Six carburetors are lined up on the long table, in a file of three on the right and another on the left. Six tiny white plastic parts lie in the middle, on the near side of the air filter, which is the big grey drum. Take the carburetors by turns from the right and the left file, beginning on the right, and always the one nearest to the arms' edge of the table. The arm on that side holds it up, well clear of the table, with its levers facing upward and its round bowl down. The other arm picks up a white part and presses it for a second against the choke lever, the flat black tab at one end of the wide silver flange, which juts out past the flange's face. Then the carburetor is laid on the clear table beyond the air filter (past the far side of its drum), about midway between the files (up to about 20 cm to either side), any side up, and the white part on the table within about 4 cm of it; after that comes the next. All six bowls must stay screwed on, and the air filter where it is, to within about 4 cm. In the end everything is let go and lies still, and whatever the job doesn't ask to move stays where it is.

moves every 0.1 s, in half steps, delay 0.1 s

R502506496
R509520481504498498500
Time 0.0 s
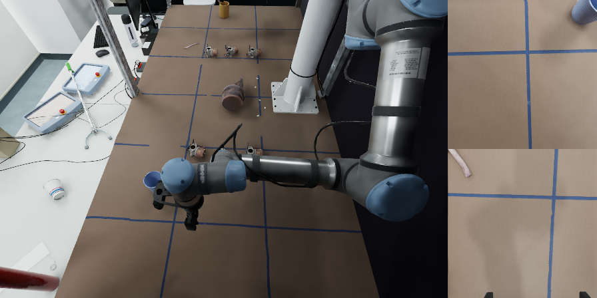C556 R495695711505600499502501600088 L474694317503600508509492599088

R518542459508496496500
R532568432514492493500
R547592403520490493500
R563610376522486493500
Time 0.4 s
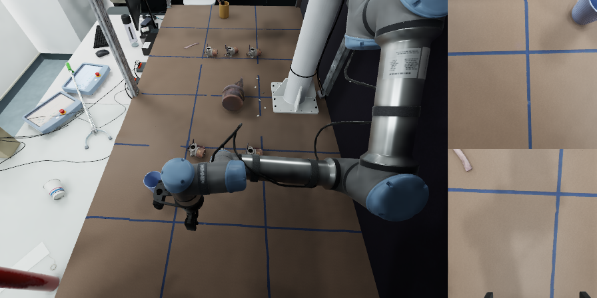C556 R497700707507600501500498600088 L474694317503600508509492599088

R582622351524484497500
R599624330522482499500
R618622313518482503500
R633612302512482507500
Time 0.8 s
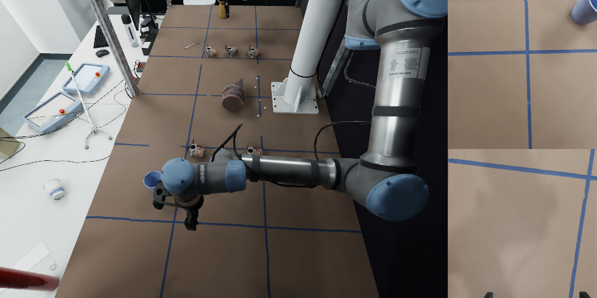C556 R506714691509599512494489599088 L474694317503600508509492599088

R608580346506486508500
R619568341500486508500
R629554337494488508500
R646546322488490509500
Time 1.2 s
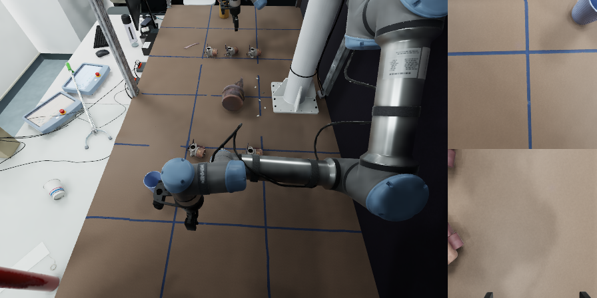C556 R520726670505599516487484598088 L474694317503600508509492599088

R658534315482492509500
R660518321478494507500
R655504335476498505500
R640492356476500503500
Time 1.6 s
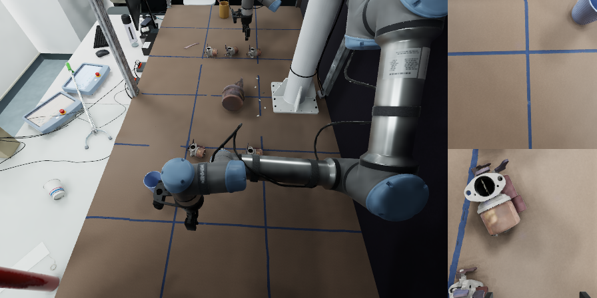C556 R538731648501599511484489598088 L474694317503600508509492599088

R618488383478502501500
R587486415484502501500
R557490447490502499500
R532492470494500500500
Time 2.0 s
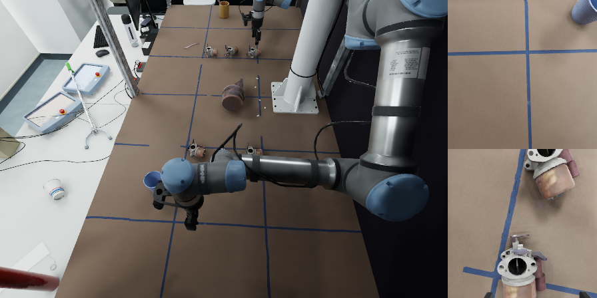C556 R553730633500600502484498599088 L474694317503600508509492599088

R517496485
R508496492
R504498496
hold
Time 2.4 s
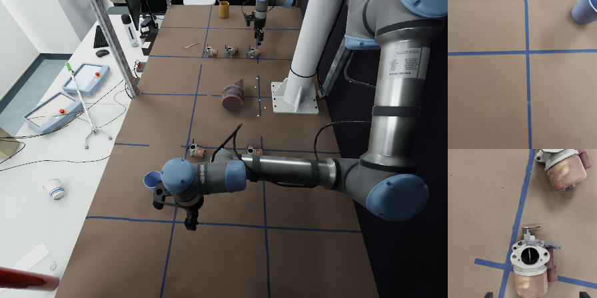C556 R555730631500600500484500599088 L474694317503600508509492599088

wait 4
L498502506498504500500
L491510527496514498500
L485524557492532496500
L475538598488554493500
